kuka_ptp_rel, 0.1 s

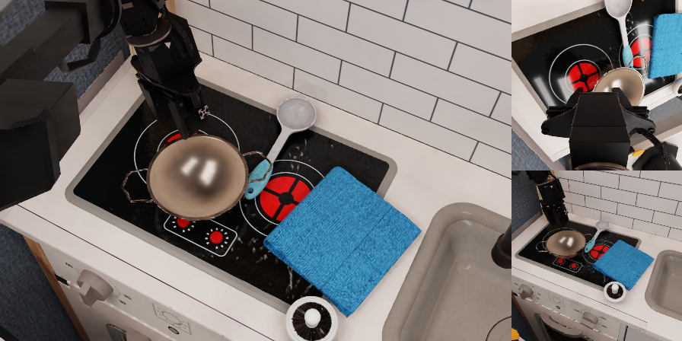R joints 29 27 0 -12 73 46, 328 139 60, -6 -32 -95, -19 -93 32, 32. Camera 38 -153 595, 45 31 -84, 57 -82 0

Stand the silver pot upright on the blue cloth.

PTP_REL {A1 0.72, A2 0.06, A3 0.05, A4 0.00, A5 0.31, A6 0.27}
GRIP(32.4)
